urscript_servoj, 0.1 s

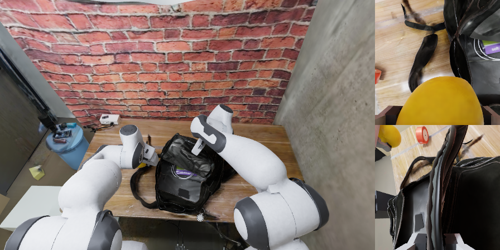R joints 28 1 -13 -123 29 119 -21, 495 -47 317, -14 41 -90, 89 -35 -29, 15. L joints 4 -14 -4 -149 -2 136 61, 428 245 261, 2 0 -100, -27 -96 0, 65. Camera -47 -3 1146, 64 1 -77, 3 -100 1
servoj([0.4972, 0.0193, -0.2316, -2.1481, 0.5124, 2.0764, -0.3705]) # right
rq_move(206) # right
servoj([0.0667, -0.2475, -0.0769, -2.5927, -0.0279, 2.3702, 1.0639]) # left
rq_move(42) # left

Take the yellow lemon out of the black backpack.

rq_move(210) # right
servoj([0.0797, -0.2683, -0.0462, -2.5785, -0.0193, 2.3151, 1.1339]) # left
rq_move(55) # left
